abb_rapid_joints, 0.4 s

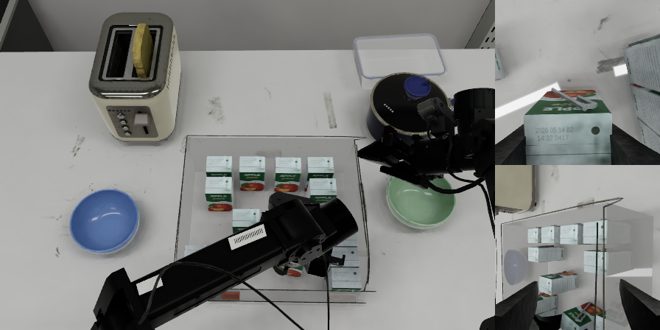R joints 0 102 102 -69 -43 15, 385 -207 197, 31 67 -67, 0 -71 -71, 70. L joints -60 121 114 -71 -13 -42, 260 -65 71, 23 -4 -97, -25 -97 -2, 50. Camera -24 6 898, 50 1 -87, 0 -100 -1
T_ROB_R: MoveAbsJ [-0.5,102.1,102.1,-69.3,-42.9,14.9], vmax, fine, tool0;
T_ROB_R: g_MoveTo 69.6;
T_ROB_L: MoveAbsJ [-60.2,121.3,113.7,-71.0,-13.3,-42.4], vmax, fine, tool0;
T_ROB_L: g_MoveTo 49.8;

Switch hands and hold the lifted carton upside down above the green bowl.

T_ROB_R: MoveAbsJ [0.2,100.4,98.3,-63.8,-47.6,19.6], vmax, fine, tool0;
T_ROB_R: g_MoveTo 70.3;
T_ROB_L: MoveAbsJ [-62.4,115.1,109.8,-67.2,-20.4,-42.7], vmax, fine, tool0;
T_ROB_L: g_MoveTo 38.7;
